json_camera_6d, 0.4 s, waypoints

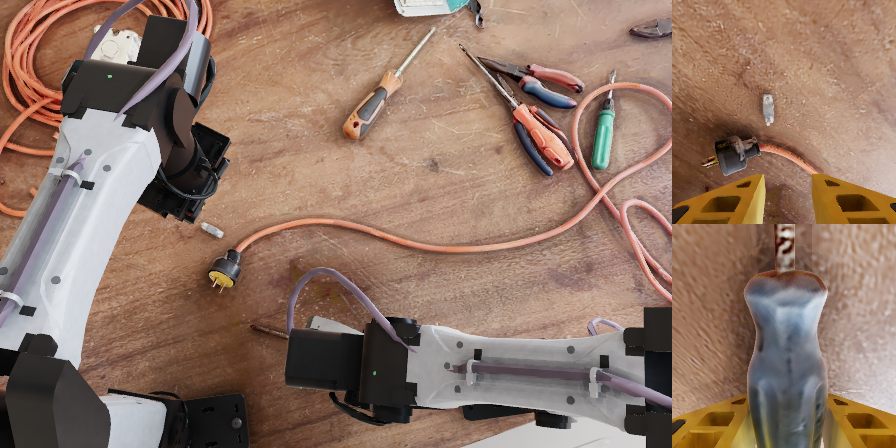R 55 175 777, 2 22 98, 30 -93 20, 29. L -159 -37 721, -1 24 97, 46 -86 21, 22. Camera 814, 0 -22 -97
{"right": {"position": [0.055, 0.175, 0.777], "rotation": [-0.953, -0.290, 0.084, 0.301, -0.932, 0.202], "gripper": 0.029}, "left": {"position": [-0.159, -0.037, 0.721], "rotation": [-0.890, -0.444, 0.104, 0.456, -0.864, 0.214], "gripper": 0.022}}

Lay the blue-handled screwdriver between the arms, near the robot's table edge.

{"right": {"position": [0.058, 0.176, 0.778], "rotation": [-0.955, -0.284, 0.082, 0.295, -0.932, 0.209], "gripper": 0.000}, "left": {"position": [-0.159, -0.037, 0.722], "rotation": [-0.890, -0.443, 0.105, 0.455, -0.863, 0.221], "gripper": 0.023}}
